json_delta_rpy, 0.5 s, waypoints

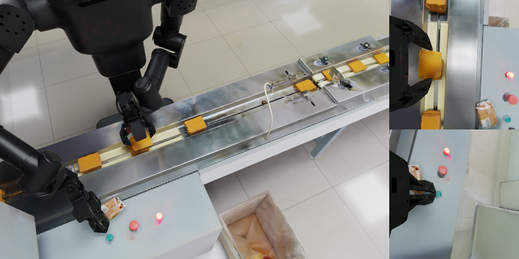R 436 -274 49, 52 10 -85, 18 -98 -1, 0. L 133 -34 55, 12 1 -99, 3 -100 -1, 87. Camera 748 -39 1087, -48 21 -85, 40 92 0

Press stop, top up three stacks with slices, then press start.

{"right": {"position": {"x": 0.1, "y": -0.2, "z": 0.2}, "rotation": {"roll": 0.0, "pitch": -0.1, "yaw": 0.0}}, "left": {"position": {"x": -1.9, "y": -19.5, "z": -24.4}, "rotation": {"roll": 0.0, "pitch": -0.2, "yaw": -0.6}, "grip": 0.89}}
